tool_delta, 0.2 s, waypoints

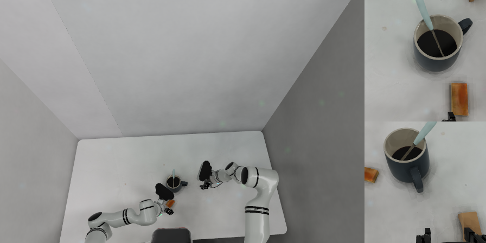R 119 1237 315, -30 95 12, 39 1 92, 55. L -84 1239 179, 11 98 14, 81 0 -59, 54. Camera 1303, 0 87 49, 100 0 0

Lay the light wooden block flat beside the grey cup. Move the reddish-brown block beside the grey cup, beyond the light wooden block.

R490523497501496495499 L499501501500500500501
